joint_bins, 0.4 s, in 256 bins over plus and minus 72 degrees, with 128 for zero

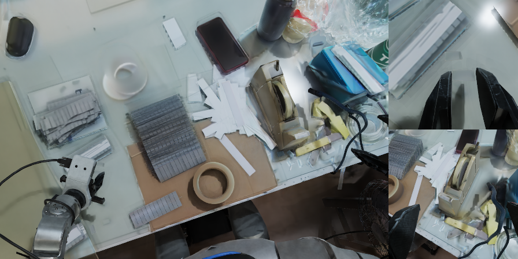R joints 45 -66 -81 -4 44 47 85, 160 -350 234, 70 42 -57, 47 -88 -8, 82. L joints -20 78 -14 -18 -62 57 -16, 282 212 35, 46 -32 -83, -56 -83 1, 20. Camera 157 1 837, 19 -6 -98, -31 -95 0

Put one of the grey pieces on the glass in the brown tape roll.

128 128 128 128 128 128 128 255 128 128 128 128 128 128 128 47
